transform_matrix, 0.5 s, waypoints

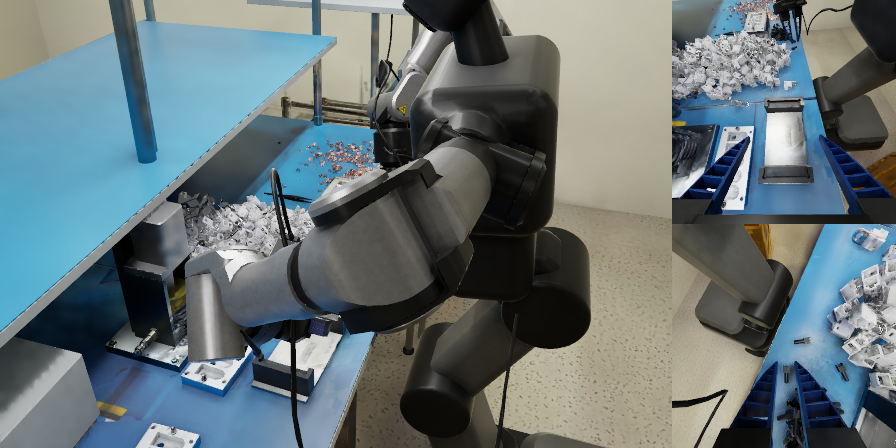R 159 -193 12, -19 43 -88, 92 39 0, 23. L 238 240 111, -5 -74 -67, -100 7 0, 102. Camera -49 917 755, 26 -81 -54, -95 -30 0
right matrix: -0.343 0.921 -0.185 0.159 0.812 0.390 0.434 -0.193 0.472 -0.002 -0.882 0.012; gripper: 0.023
left matrix: -0.052 -0.997 -0.052 0.238 -0.665 0.074 -0.744 0.240 0.745 -0.005 -0.667 0.111; gripper: 0.102

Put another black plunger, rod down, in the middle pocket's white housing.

right matrix: -0.342 0.921 -0.187 0.160 0.813 0.389 0.433 -0.193 0.472 -0.004 -0.882 0.012; gripper: 0.008
left matrix: -0.051 -0.997 -0.051 0.238 -0.665 0.072 -0.743 0.240 0.745 -0.004 -0.667 0.111
